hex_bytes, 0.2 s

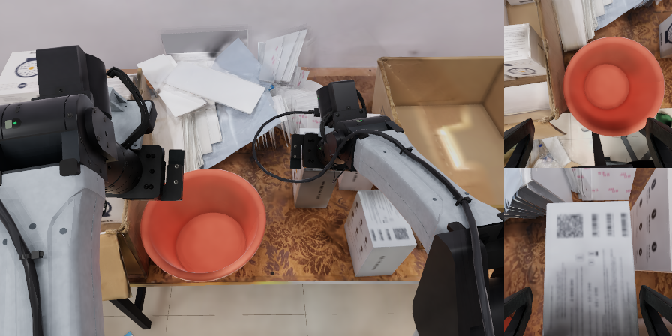R 146 557 451, -3 84 54, 100 5 -1, 97. L -161 406 282, 1 89 46, 100 -1 -2, 98. Camera 720, 0 80 60, 100 0 0

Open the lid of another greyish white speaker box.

80080080080080080038A800800800800800800000
